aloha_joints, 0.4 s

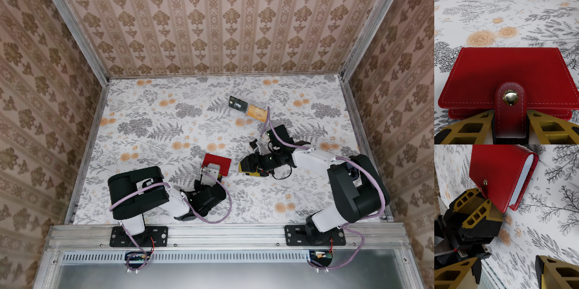R joints 24 87 41 -20 -48 27, 216 -76 71, -6 78 -62, 10 -61 -78, 45. L joints -70 102 24 35 -48 -33, 224 46 18, 86 -21 -46, -24 -97 -2, 21. Camera -166 -1 954, 49 3 -87, 0 -100 -3
[-1.225, 1.779, 0.422, 0.612, -0.839, -0.581, 0.23, 0.415, 1.520, 0.710, -0.352, -0.834, 0.472, 0.48]

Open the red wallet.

[-1.299, 1.807, 0.445, 0.605, -0.886, -0.611, 0.00, 0.415, 1.520, 0.710, -0.352, -0.834, 0.472, 0.47]
